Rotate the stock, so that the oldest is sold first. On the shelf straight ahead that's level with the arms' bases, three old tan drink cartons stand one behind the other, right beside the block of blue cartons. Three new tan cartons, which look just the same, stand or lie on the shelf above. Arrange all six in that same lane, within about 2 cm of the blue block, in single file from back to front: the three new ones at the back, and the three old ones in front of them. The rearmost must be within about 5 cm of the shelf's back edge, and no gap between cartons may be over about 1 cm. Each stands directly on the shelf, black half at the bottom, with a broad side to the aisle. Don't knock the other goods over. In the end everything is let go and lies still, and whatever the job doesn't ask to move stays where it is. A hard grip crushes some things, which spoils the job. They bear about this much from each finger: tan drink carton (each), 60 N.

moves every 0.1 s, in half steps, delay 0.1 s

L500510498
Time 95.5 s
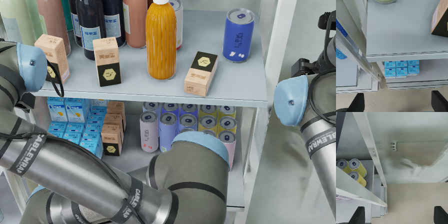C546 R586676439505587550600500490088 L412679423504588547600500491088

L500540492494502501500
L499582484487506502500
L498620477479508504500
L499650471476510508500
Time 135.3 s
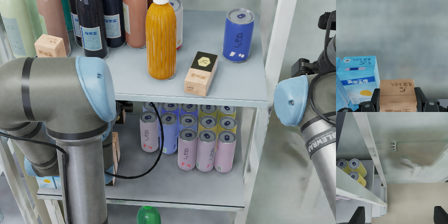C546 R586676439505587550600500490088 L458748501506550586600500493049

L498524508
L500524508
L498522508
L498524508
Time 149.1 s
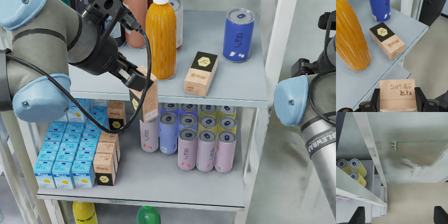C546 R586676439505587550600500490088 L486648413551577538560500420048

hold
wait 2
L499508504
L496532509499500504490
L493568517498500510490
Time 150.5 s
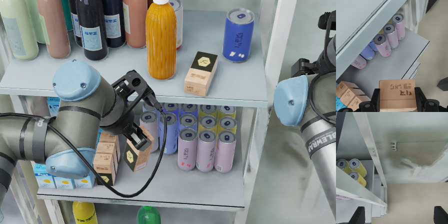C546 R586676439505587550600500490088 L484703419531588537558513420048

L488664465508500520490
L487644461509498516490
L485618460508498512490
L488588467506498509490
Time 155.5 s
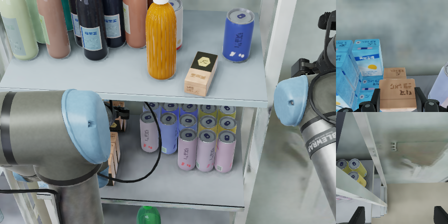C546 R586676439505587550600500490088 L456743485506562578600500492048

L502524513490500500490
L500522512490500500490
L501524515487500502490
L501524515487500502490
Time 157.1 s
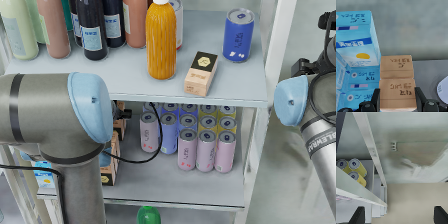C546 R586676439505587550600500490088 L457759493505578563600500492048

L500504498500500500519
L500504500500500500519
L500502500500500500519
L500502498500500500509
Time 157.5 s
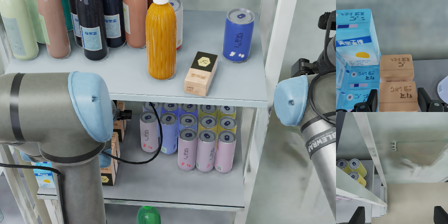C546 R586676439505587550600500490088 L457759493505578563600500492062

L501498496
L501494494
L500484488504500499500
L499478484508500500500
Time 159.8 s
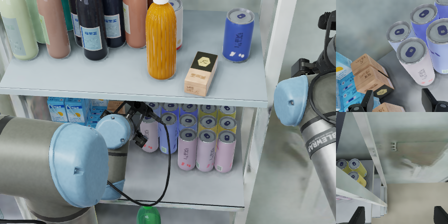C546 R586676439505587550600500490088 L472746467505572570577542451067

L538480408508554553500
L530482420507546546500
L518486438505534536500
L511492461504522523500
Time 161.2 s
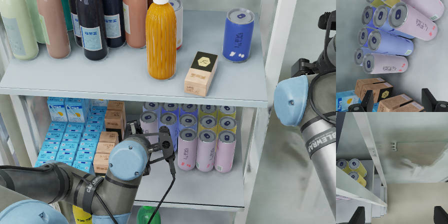C546 R586676439505587550600500490088 L483737446508569572518570430067

L558392444510560545500
L554380429511562547500
L545376417513564547500
L533380411516562546500
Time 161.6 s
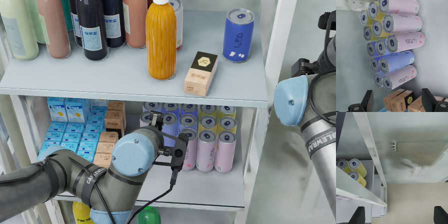C546 R586676439505587550600500490088 L493717436515568572472572437067

L519392410516558542500
L510408418516548536500
L501428433511536529500
L498454457507522518500
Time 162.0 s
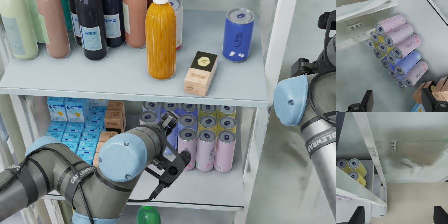C546 R586676439505587550600500490088 L497698420523566571436566460067

L498480481503510507500
L501496496
hold
hold
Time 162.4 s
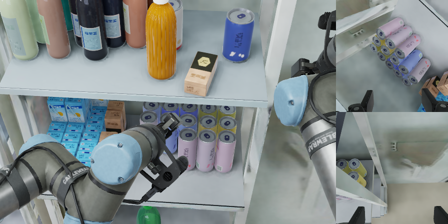C546 R586676439505587550600500490088 L497694416525566571430563466067

hold
L500498500501502504500
L506488503500508510500
L515474509502516519500
L522460514503524525500
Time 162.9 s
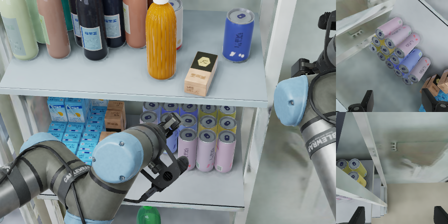C546 R586676439505587550600500490088 L497693417524567571427560468067

L527452519504530533500
L530444522503534537500
L534438525504538542500
L534436525506542544500
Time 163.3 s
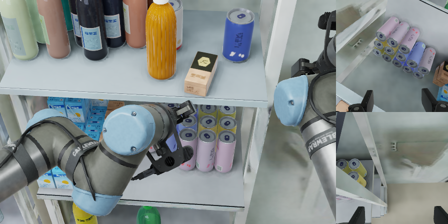C546 R586676439505587550600500490088 L502684420523570568411544485067

L534436523506544544500
L533440521504542542500
L531444520503540537500
L527450517504536533500
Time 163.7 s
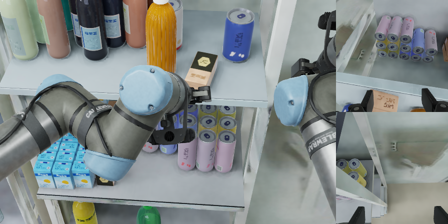C546 R586676439505587550600500490088 L508672424521574564402518511067

L522458514503532529500
L516468511502524523500
L509482506501516515500
L504492503501506504500
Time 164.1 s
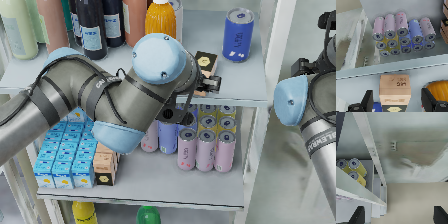C546 R586676439505587550600500490088 L512665427520577561405501530067

hold
hold
hold
hold
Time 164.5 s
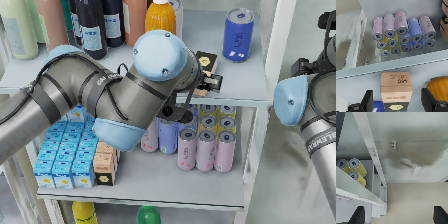C546 R586676439505587550600500490088 L512665427520576561405500531067

L503508507
L506518513
L507526518
L505526515
L504518511
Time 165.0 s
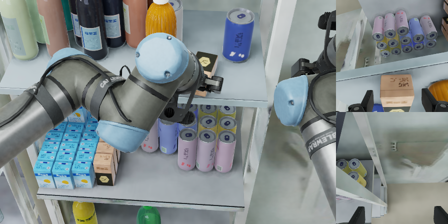C546 R586676439505587550600500490088 L513668429520576561405500531067

L504516509
L504516511
L504518511
L502516511
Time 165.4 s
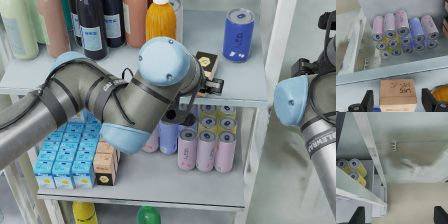C546 R586676439505587550600500490088 L514671431520576561405500531067

L502514509
L501510506500500502464
L502504502500500502464
L500502500500500502466
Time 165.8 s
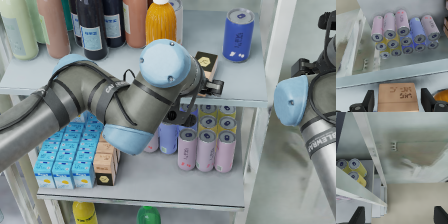C546 R586676439505587550600500490088 L514673433520577561405500531057

L502500500500500500481
L502500500500500500482
L502500500500500500482
L502498498500500500482
L500494498
L500484492
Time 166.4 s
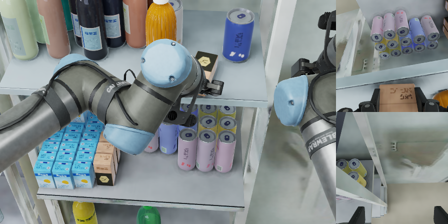C546 R586676439505587550600500490088 L514673433520577561405500531048

L498474487
L499468484
L501472484
L500482490
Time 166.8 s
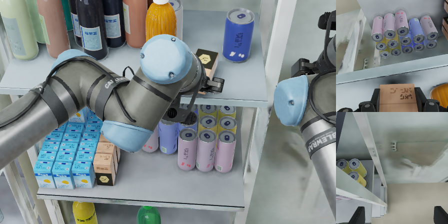C546 R586676439505587550600500490088 L514669431520577561405500531048

L501492496
hold
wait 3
L494494491499498496490
L475490463492494486490
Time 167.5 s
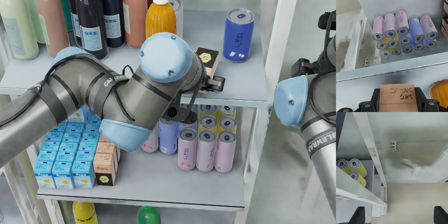C546 R586676439505587550600500490088 L514668430520577561405500531048

L450486423485486473490
L430486387477482461490
L426492364472478454490
L432500355470478454490
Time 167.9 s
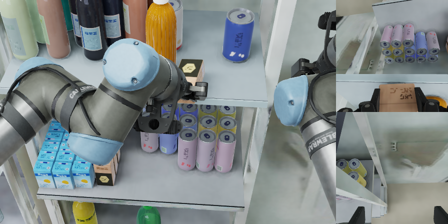C546 R586676439505587550600500490088 L505665415529578555404520522048

L445508361471478458490
L459512384478484465490
L476510424486488477490
L490508466494496491490
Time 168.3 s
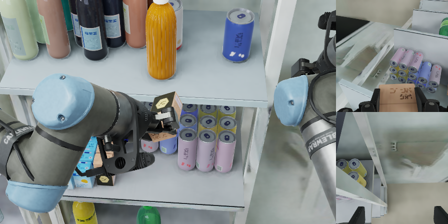C546 R586676439505587550600500490088 L495666391543577547411546505048

L498504491
hold
hold
hold
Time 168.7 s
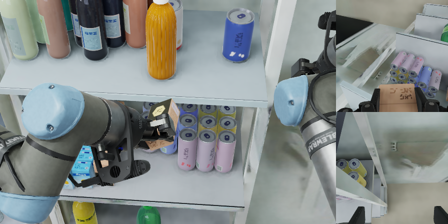C546 R586676439505587550600500490088 L495667389544577546412548504048

hold
L501506504498496498490
L505520515495490495490
L510538531489482492490
L514562545484474489490
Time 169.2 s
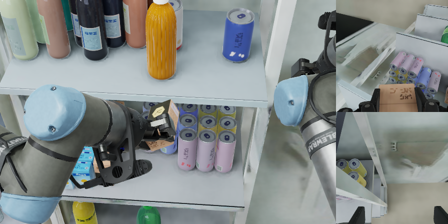C546 R586676439505587550600500490088 L495669390544577546413550499048

L514582556478464486490
L512600563477458483490
L510614565473452483490
L504626566473448481490
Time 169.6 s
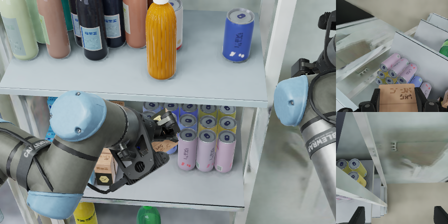C546 R586676439505587550600500490088 L498684400541579545421556473048

L497634560472444478490
L490638553472442476490
L485638544472442476490
L479634533474442479490
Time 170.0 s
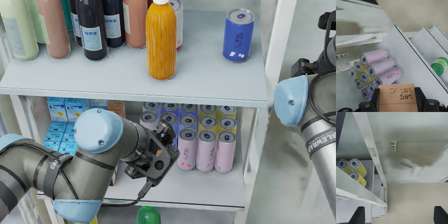C546 R586676439505587550600500490088 L497708411536582544445557439048

L477626524475446481490
L475614515477450481490
L476600510481456484490
L477582502486462487490
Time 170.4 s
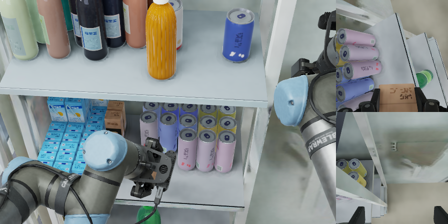C546 R586676439505587550600500490088 L493731415532585543476551417048

L484560499490472490490
L490536498493484493490
L496516501496494497490
L498504500
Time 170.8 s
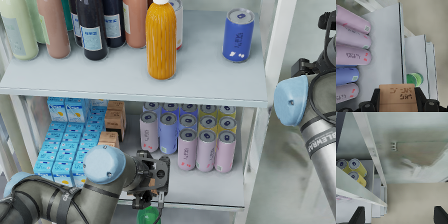C546 R586676439505587550600500490088 L490741415530586542493546412048

hold
hold
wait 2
L501498506500496498490
L498496520501488494490
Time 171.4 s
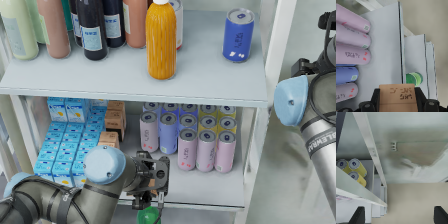C546 R586676439505587550600500490088 L490741415529586542493546411048

L496490540502478488490
L490486561501466484490
L486484581502456478490
L481480596503448472490
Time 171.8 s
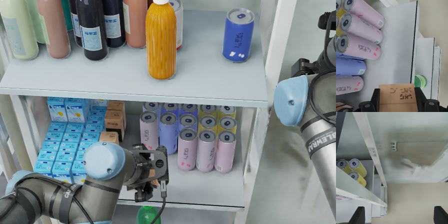C546 R586676439505587550600500490088 L489740423529583548511547412048

L473478607506444467490
L464476613507440463490
L455478618508436461490
L447478616508434459490
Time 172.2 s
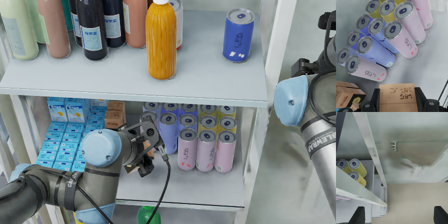C546 R586676439505587550600500490088 L484736442526575561550543425048

L440480613508436457490
L433480607511438455490
L430484599513442456490
L428486588512446458490
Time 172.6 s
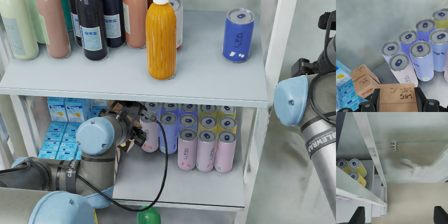C546 R586676439505587550600500490088 L473732462518565574585527455048

L431488574511454461490
L437490563513460466490
L448492549512468472490
L459496535508476479490
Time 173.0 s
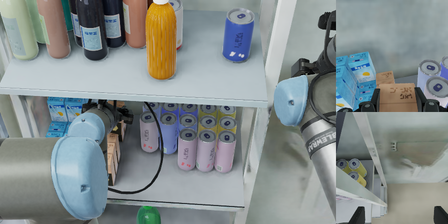C546 R586676439505587550600500490088 L461730475510555583598507483048

L473496521505486487490
L488498510503494494490
L497498504
hold
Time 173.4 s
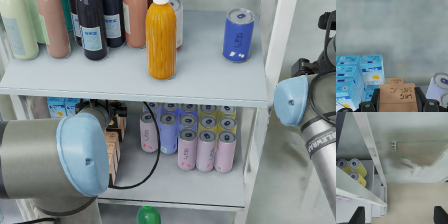C546 R586676439505587550600500490088 L456730479507552585600500492048

hold
hold
L499512504496500501490
L500524508492500500490
L500524510492500500490
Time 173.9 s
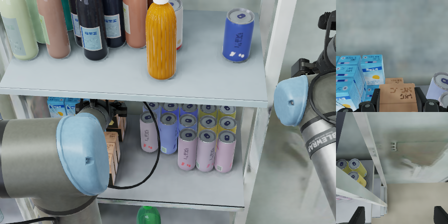C546 R586676439505587550600500490088 L456731479507553584600500492048

L500524508494500501490
L501526506494500501490
L501524506
L501522506496500501490
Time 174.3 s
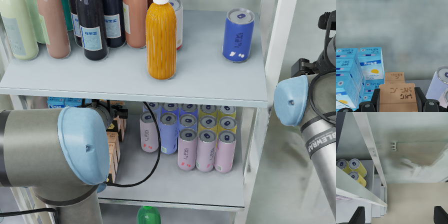C546 R586676439505587550600500490088 L456736481506557582600500492048

L501524506494500501490
L501522506494500501490
L501522506492500500490
L500526508492500500490
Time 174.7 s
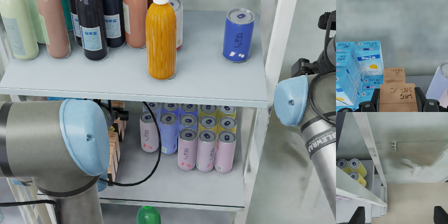C546 R586676439505587550600500490088 L456740482506560580600500492048

L499524506492500500490
L499526506
L497528504496500501490
L499524504
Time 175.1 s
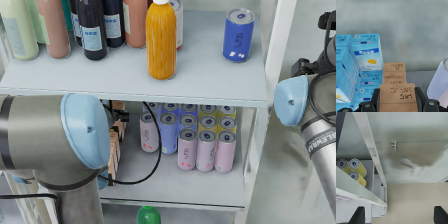C546 R586676439505587550600500490088 L456744483506563577600500492048

L498522502
L500524502
L498522500
L498524500
